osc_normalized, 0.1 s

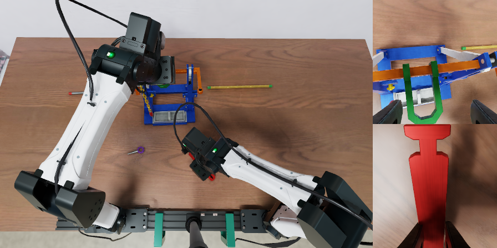R 178 -30 46, 4 12 -99, 69 -72 -6, 19. L 407 96 264, 48 -24 -84, -7 -97 23, 60. Camera 60 34 796, 34 -1 -94, 0 -100 1

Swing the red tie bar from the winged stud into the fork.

[0.050, -0.012, 0.026, 0.044, -0.048, -0.094, 1.00, 0.000, 0.000, 0.000, 0.000, 0.000, 0.000, -0.33]
